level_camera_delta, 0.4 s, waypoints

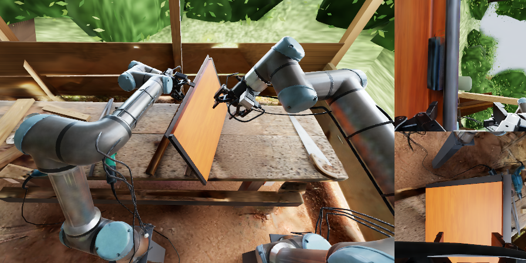R 110 479 485, -45 88 13, -84 -47 26, 76. L -12 533 669, 93 24 -28, 23 -97 -6, 87. Camera 939, 2 78 62, 100 -2 0

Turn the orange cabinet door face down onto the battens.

R586504472500500500499 L378584533500500500501
